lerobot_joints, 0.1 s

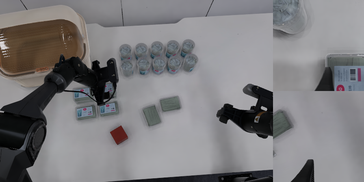R joints 5 58 -38 -1 55 31, 204 -289 189, 28 6 -96, -40 -90 -18, 97. L joints -17 121 -79 -30 46 89, 386 106 79, 5 -40 -92, -100 -9 -2, 66. Camera 85 28 845, 34 -3 -94, -9 -100 0
{"right_j1.pos": 5.2, "right_j2.pos": 58.4, "right_j3.pos": -37.7, "right_j4.pos": -1.0, "right_j5.pos": 55.4, "right_j6.pos": 30.9, "right_grip.pos": 98, "left_j1.pos": -17.0, "left_j2.pos": 120.6, "left_j3.pos": -78.6, "left_j4.pos": -30.4, "left_j5.pos": 45.7, "left_j6.pos": 89.1, "left_grip.pos": 66}

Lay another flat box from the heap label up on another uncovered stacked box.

{"right_j1.pos": 5.2, "right_j2.pos": 58.4, "right_j3.pos": -37.7, "right_j4.pos": -1.0, "right_j5.pos": 55.4, "right_j6.pos": 30.9, "right_grip.pos": 97, "left_j1.pos": -24.1, "left_j2.pos": 114.3, "left_j3.pos": -70.6, "left_j4.pos": -31.5, "left_j5.pos": 38.8, "left_j6.pos": 84.6, "left_grip.pos": 66}
